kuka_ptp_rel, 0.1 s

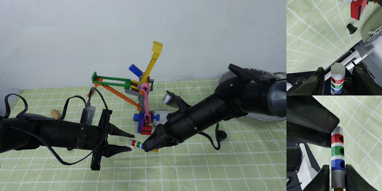R joints 28 100 -57 69 55 -49, 240 21 150, -13 80 -58, 47 -47 -75, 13. L joints -7 89 -37 -81 57 -5, 257 81 141, 16 -84 -52, 76 -23 60, 27. Camera 13 14 547, 71 4 -70, 0 -100 -7

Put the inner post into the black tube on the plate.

R: GRIP(0.0)
L: PTP_REL {A1 -0.19, A2 0.00, A3 0.02, A4 -0.13, A5 -0.24, A6 0.00}
L: GRIP(27.3)
